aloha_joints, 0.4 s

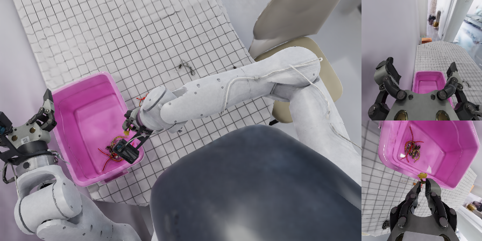R joints -5 -72 0 -101 -41 -30 56, 371 113 238, 18 48 -86, 82 41 41, 11. L joints 73 -85 -101 -141 78 -2 -66, 472 289 490, 99 0 -12, 0 -100 0, 121. Camera 186 25 1043, 16 -8 -98, -43 -90 0
[1.281, -1.483, -1.758, -2.466, 1.353, -0.037, -1.156, 1.00, -0.080, -1.254, -0.003, -1.760, -0.724, -0.515, 0.969, 0.09]

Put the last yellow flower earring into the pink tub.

[1.281, -1.483, -1.758, -2.466, 1.353, -0.037, -1.156, 1.00, -0.228, -1.635, 0.075, -1.317, -0.481, -0.074, 1.187, 0.00]
